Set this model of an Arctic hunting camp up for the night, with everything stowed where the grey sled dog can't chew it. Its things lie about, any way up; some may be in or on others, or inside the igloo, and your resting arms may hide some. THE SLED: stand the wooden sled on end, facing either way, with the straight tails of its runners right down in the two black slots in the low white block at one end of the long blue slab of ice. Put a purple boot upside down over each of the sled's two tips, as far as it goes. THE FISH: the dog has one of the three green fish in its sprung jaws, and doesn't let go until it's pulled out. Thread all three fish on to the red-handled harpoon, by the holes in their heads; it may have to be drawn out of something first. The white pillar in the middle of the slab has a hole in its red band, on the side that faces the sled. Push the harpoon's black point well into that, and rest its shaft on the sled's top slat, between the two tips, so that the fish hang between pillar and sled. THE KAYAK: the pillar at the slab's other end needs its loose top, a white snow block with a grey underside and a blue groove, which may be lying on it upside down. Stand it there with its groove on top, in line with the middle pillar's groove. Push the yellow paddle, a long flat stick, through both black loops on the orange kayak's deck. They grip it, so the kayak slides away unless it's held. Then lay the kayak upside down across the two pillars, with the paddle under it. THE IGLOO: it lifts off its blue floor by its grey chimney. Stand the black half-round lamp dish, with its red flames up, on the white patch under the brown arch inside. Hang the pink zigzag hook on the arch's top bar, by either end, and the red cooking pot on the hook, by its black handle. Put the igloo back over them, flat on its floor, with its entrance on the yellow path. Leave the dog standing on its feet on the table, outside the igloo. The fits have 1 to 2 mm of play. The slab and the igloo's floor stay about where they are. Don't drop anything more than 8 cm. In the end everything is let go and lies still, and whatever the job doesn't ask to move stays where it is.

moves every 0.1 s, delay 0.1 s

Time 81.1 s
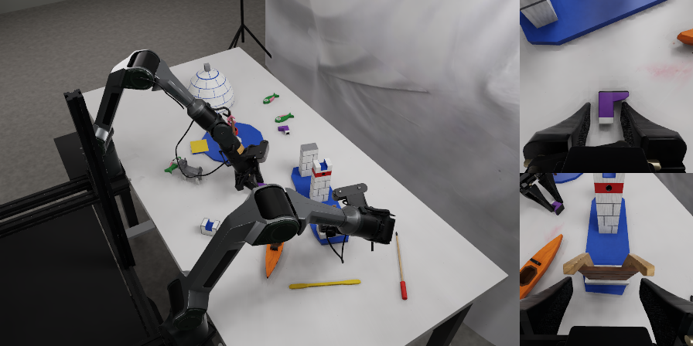C543 R549727450482570569597501525079 L498750503548587491480501402036

hold
hold
hold
hold
L499501500500500500471
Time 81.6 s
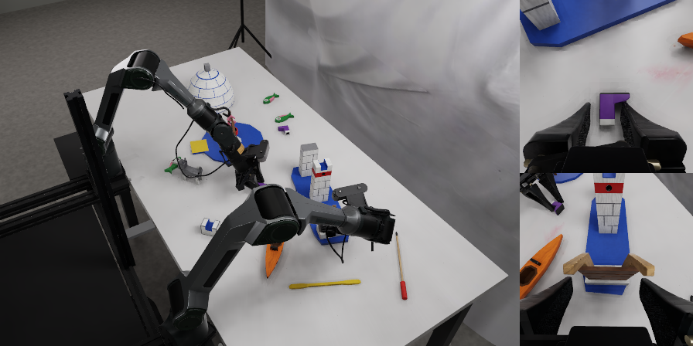C543 R549727450482570569597501525079 L498749503549587492481501402036

L499501500500500500471
L499501500500500500485
L499501500500501501492
L499501500500501501492
L499501500500501501492
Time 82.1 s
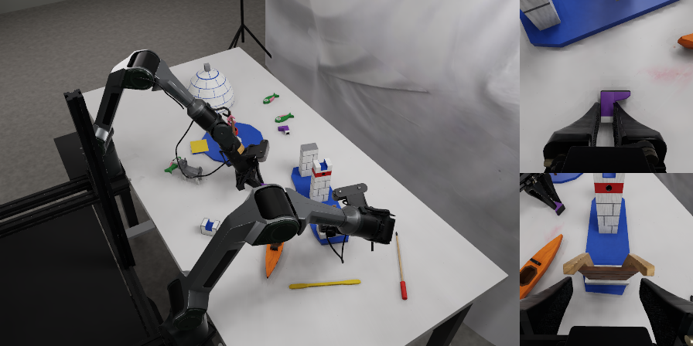C543 R549727450482570569597501525079 L498749503549587492481501402016

R487494491499507506482 L498486502501501500490
R475488482498513513482 L498471504501501499490
R462483482497521521466 L495455513508506492490
R457481486497526526474 L492445522515510486490
R458482497497529529487 L487442528522515481490
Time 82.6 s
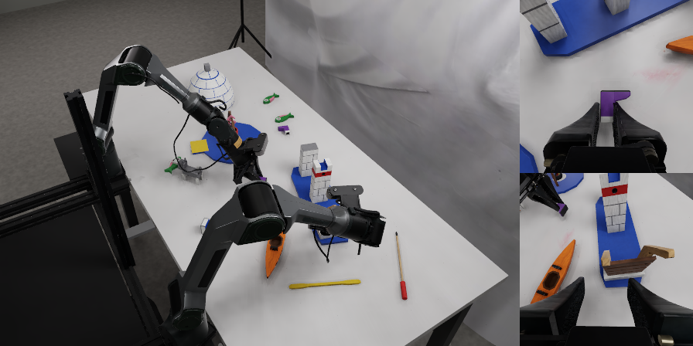C543 R537720443482570569597523502039 L496736506555583495472513405016

R462483505497530531500 L485440529525518479490
R468484513497531531500 L485440522526520475490
R470485519497531532500 L485441515527521472490
R472485524497530532500 L485443506527523472490
R474485526497530532500 L486444500527523472490
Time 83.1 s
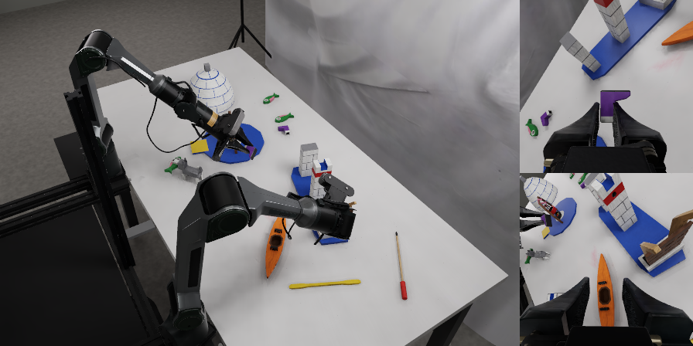C543 R525713448483567572575556466039 L489717512577563502459552425016

R475484528497530533500 L486445492526523473490
R476483529498529533500 L486446487526524473490
R476483530498529534500 L484448481526524474490
R475483531498528534500 L482450477526523474490
R474482530498528535500 L480452473526523473490
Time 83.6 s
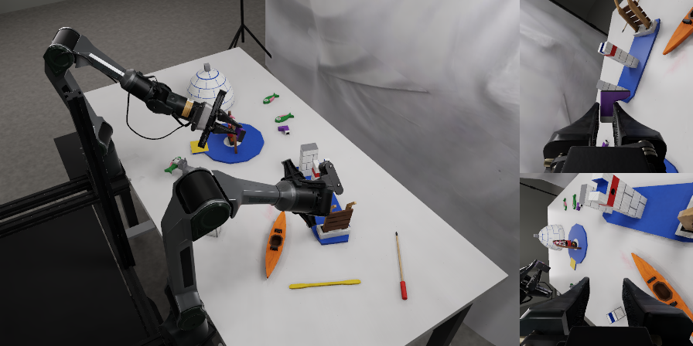C543 R515705459483563576525577442039 L482698507593534489464587465016

R473482529498527535500 L479454471526523473490
R472482528498526536500 L478459471523520475490
R471482527499526536500 L478464472521518477490
R470481525498525536500 L485476482513511485490
R470480524498525537500 L492486490506506492490
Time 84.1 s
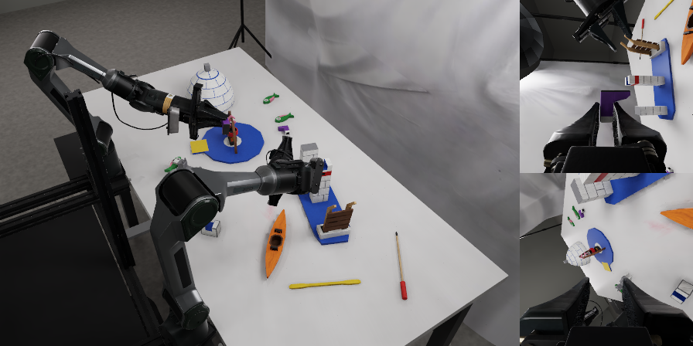C543 R503696471482557580466573440039 L474684496595511470489599502016

R468481522498523538500 L497493497502502496490
R468480521498523538500 L498495499
R467480519497522538500 L499495499
R466480517497521539500 L499495500
R465481515496520540500 L499495500
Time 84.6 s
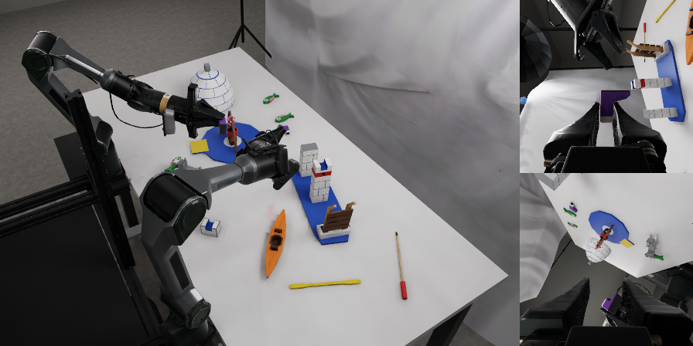C543 R491687479479551583420540455039 L474683495594509468491600504016

R464481514496519540500 L499497500
R468483511496517537500
R472485509496515533500
R483492506497510522500
R491498504498505512500
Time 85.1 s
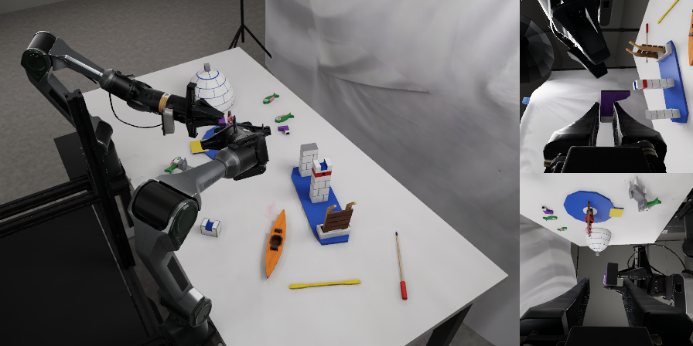C543 R479679483475545585404496473039 L474682495594508468492600504016

R497502502499502505500
R499502501
R499502502
R499502502
R499502501
R499503501
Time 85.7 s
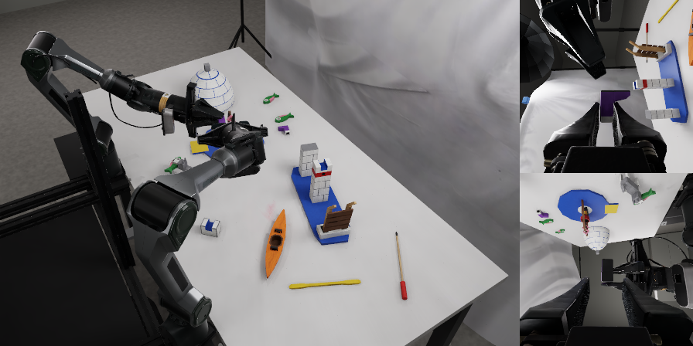C543 R478679483475545586403493475039 L473682495594508468492600504016

R499502501
hold
hold
hold
R497506508501501499500
R494510516
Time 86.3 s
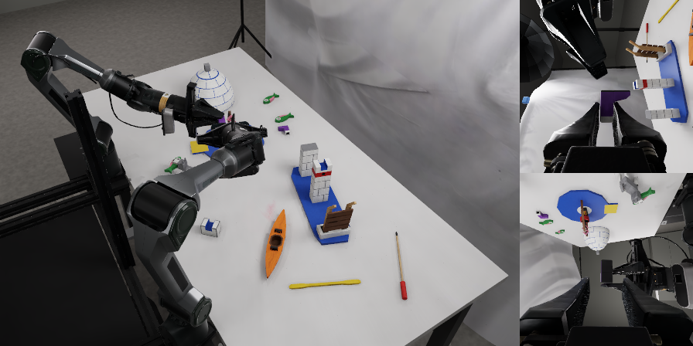C543 R478679484475545586403493476039 L474682495594508468492600503016

R494513520
R495514521
R497511517
R498507513
R500502509
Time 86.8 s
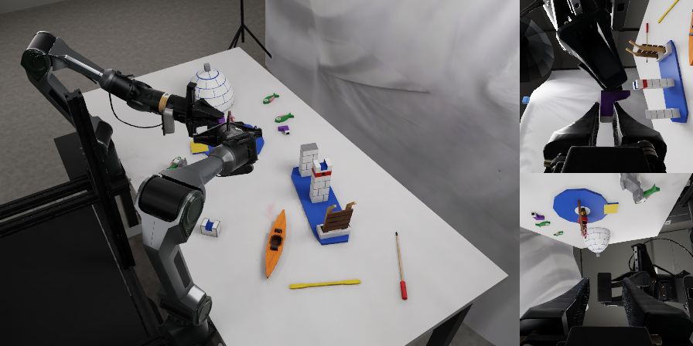C543 R475685491476545586403492477039 L474682495594508468492600503016

R501499506
R501497504
R501497503
R501498502
hold
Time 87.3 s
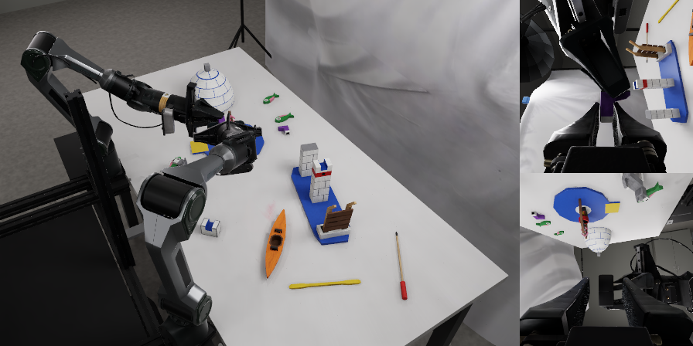C543 R475684492476544586403493477039 L474682495594508468492600503016

hold
hold
hold
hold
R500500500500500500468
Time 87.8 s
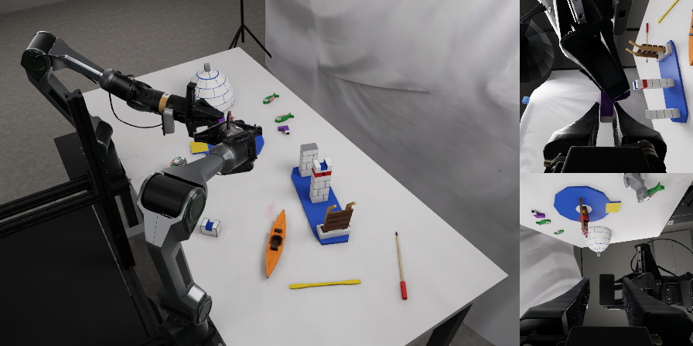C543 R475684492476544586403494477039 L474682495594508468492600503016

R500500500500500500468
R500500500500500500483
R500500500500500500491
R500500500500500500492
R500500500500500500492
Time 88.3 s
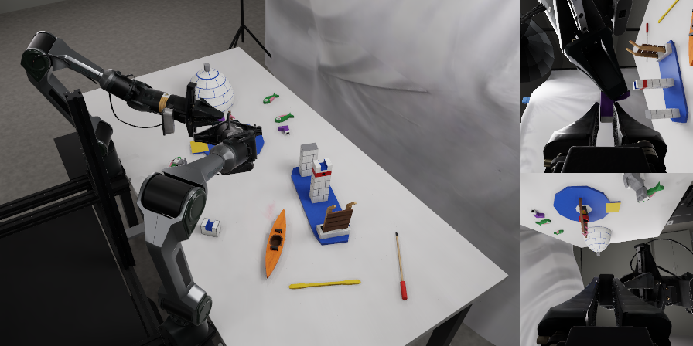C543 R475684492476544586403494477016 L473682495594508468492600503016

L500500500500500500516
L500499500500500500516
L500500500500500500511
hold
L488499504
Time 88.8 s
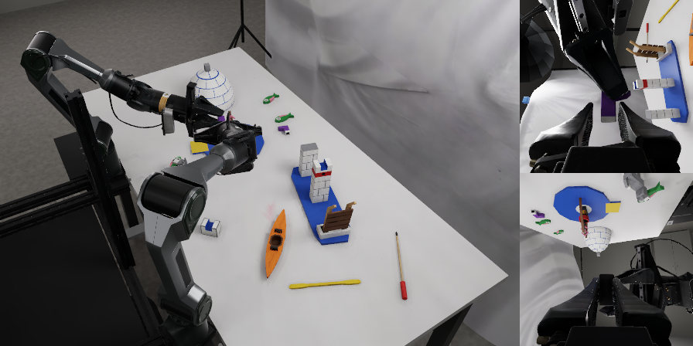C543 R475685492476544586403494477016 L473682495594508468493600503031

L476498509499500501500
L483495519497496503500
L497493526495493506500
R515495499501499491490 L522489537492486509500
R530491498502498483490 L541484545490481510500
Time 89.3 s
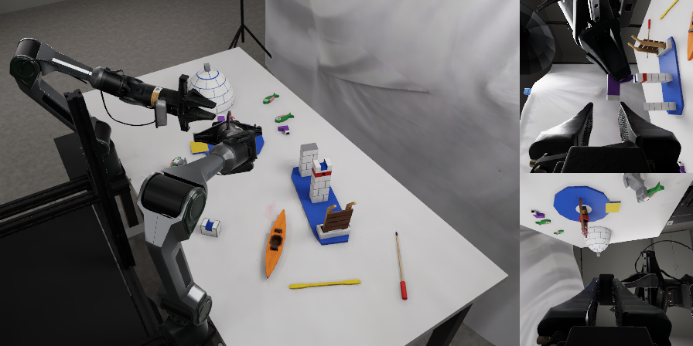C543 R477683492478544587403498476016 L472677505597510477489599496031

R548492494502496472490 L555488549486478511500
R558496489501495465490 L560496551482476513500
R563504484499494461490 L560516539476479515500
R565509482497493460490 L558534527471482517500
R566513478494492460490 L555551513468484518500
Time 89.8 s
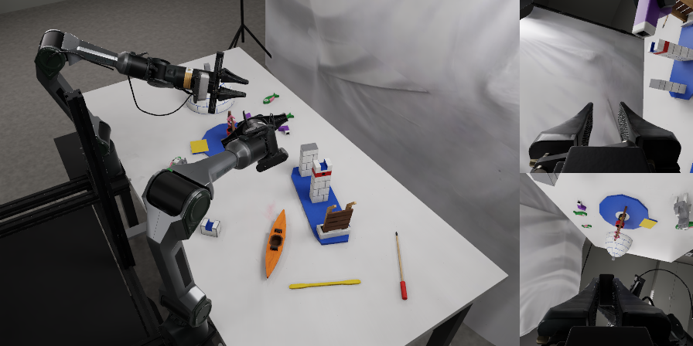C543 R499682489494548587412539472016 L494678520598522499479592468031

R566515475493492460490 L552558506467485518500
R565517470491491460490 L546561491465488515500
R565518467489491460490 L540561479463491511500
R563519463487490461490 L531557465462495507500
R562519460485489462490 L525551455461497502500
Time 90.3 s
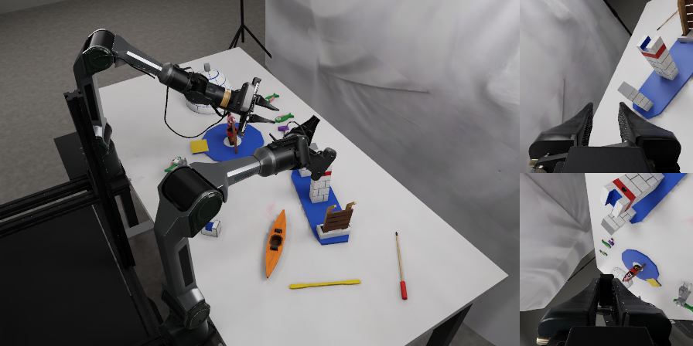C543 R525688478512556582447573457016 L511703517591542499471560425031

R562519455483488463490 L519545449460498500500
R560518452482488464490 L515543448460499500500
R557518447480487465490 L511544447460500501500
R554518445478487466490 L509545444461500502500
R547517448479488470490 L515533437472503497500
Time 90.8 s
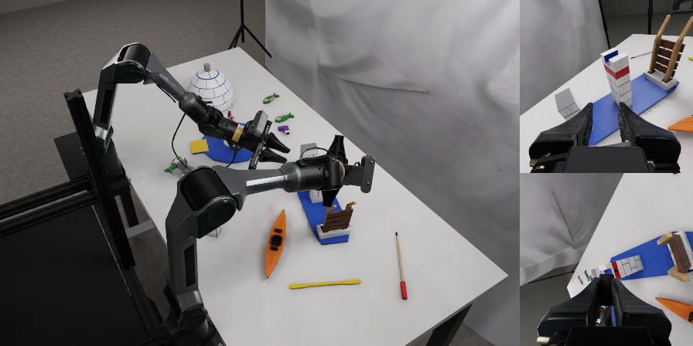C543 R549696459528564572493576435016 L517722497591537479473511404031

R541515452481489474490 L524520432482505491500
R527516470486491482490 L529508428491505485500
R517518486490494488490 L528503427495504483500
R508513495494497493490 L519504436497503485500
R504507497496499496490 L513506445498502487500
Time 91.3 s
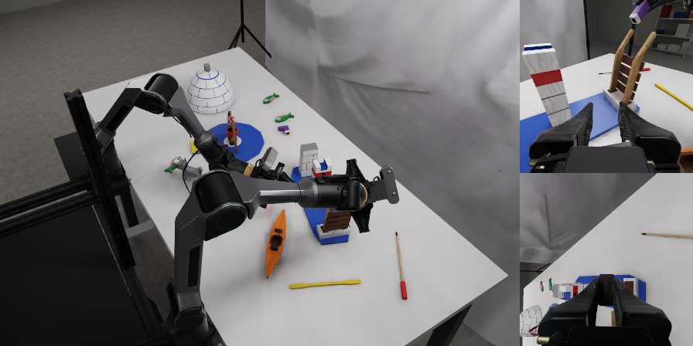C543 R560703447537568564518562424016 L527730466593517468468498405031

R500504498 L507504466499501491500
R499503499 L504502483500501495500
R499503499 L502499495
R499503498 L502498498
R499503498 L502498498
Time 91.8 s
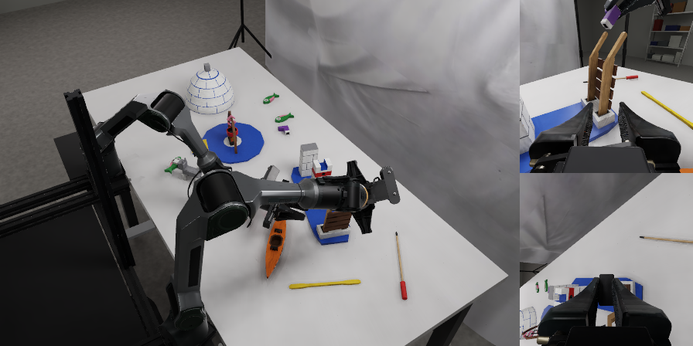C543 R561703447537568563519561423016 L527731460594513467467499405031

R499502499 L502498498
L502499498
hold
hold
hold
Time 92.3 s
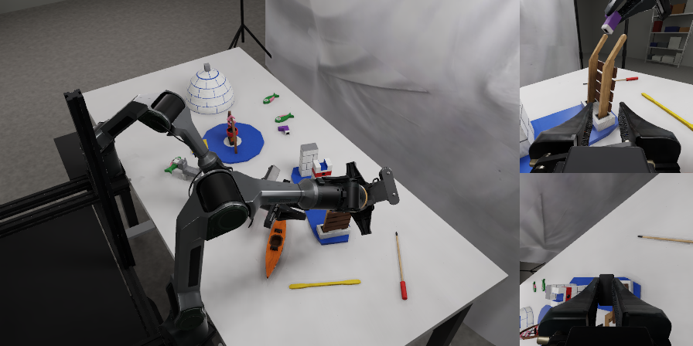C543 R560704447537568563519561423016 L528731460594512467467499406031

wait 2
R500500499499499500490
R500500498498499500490
R500500498
hold
R500499501
R500500503
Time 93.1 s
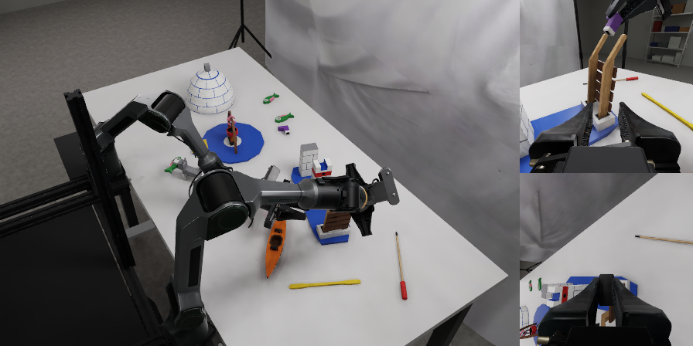C543 R560705447537570561520559421016 L528731460594512467467499406031

R500502504
R500503504
R500504505
R500506505
R500508505
R500510506
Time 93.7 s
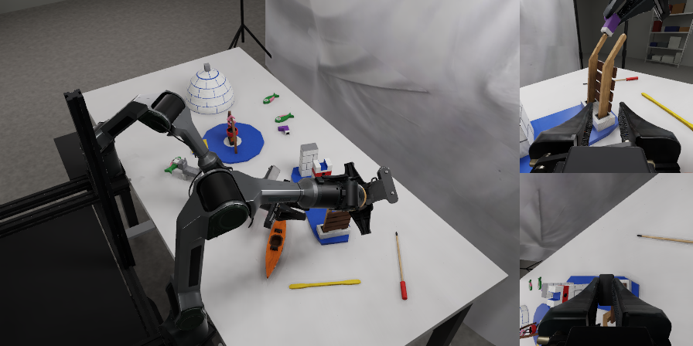C543 R560706448537570561521558421016 L528731460594512467467499406031

R500508504
R500506503
R500504502
R501503502
R500503502
R500503501
R500502501
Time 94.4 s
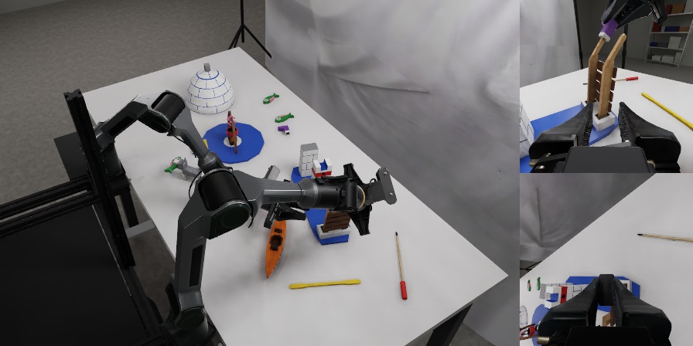C543 R560707449537570562520559422016 L528731460594512467467499406031

hold
hold
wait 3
R500502502 L494500515502497503506
R500505503499500500490 L489500531503493505506
R499506504 L477500551505490510512
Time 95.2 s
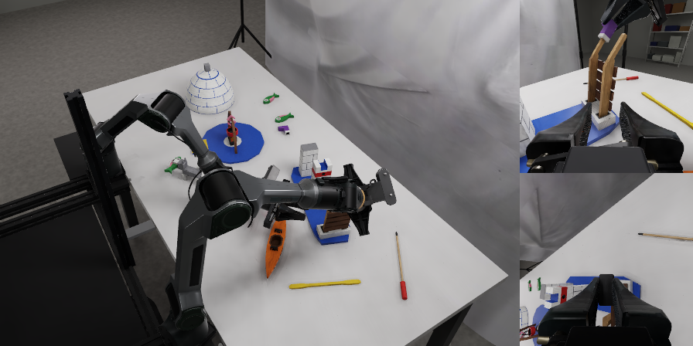C543 R560708450537570562520559422016 L527731462594514469468501405036

R499506505 L470500564506487512509
R499504503 L462502569506486514513
R500502501 L457504569506485515510
L460509570506484518506
L465513573505484519500
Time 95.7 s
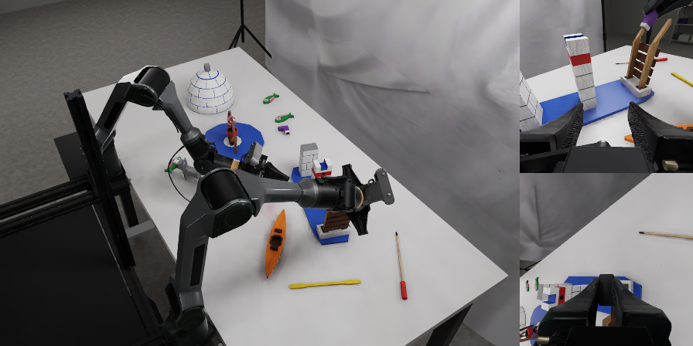C543 R559710451537570561520558421016 L513730488594532488485505401054

R500501500499501501515 L481518576504483521500
R500501500499501501515 L493522577503483523500
R500501499500501501511 L508521574501484523500
L520517571499486521500
R498491494 L525513571498488519500
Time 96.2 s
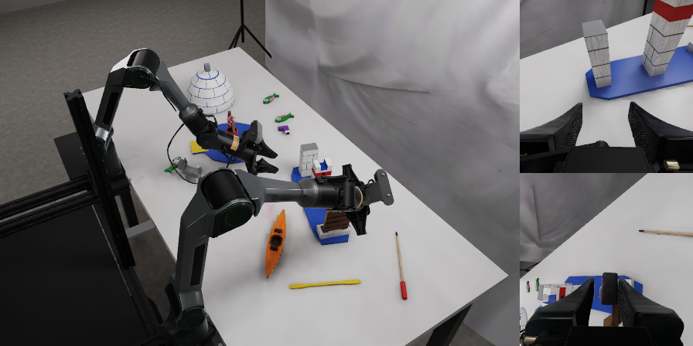C543 R559710451536570561518559421029 L513736519582556510506509401055

R494482489 L523516572497489519500
R490475486 L514515573495490521500
R488470482 L508512573493492522500
R491478487 L498508572491493522500
R494487492 L492505570490494520500
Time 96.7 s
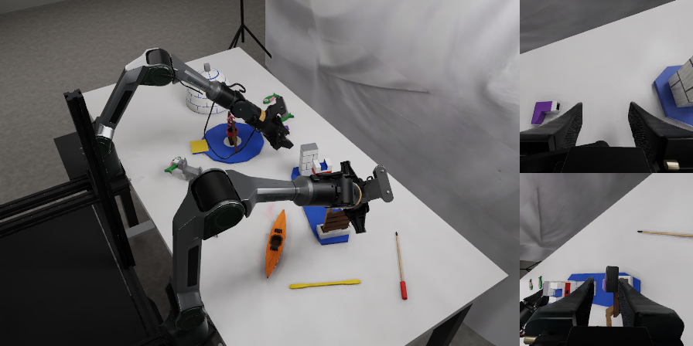C543 R557703447536571561519558421029 L522739554562577517519506402055

R497493496 L485504558490495517500
R498494497 L482502546491497514500
R498494497 L486503524493499510500
R499495498 L491503507495500506500
R499496499 L496504496496500503500
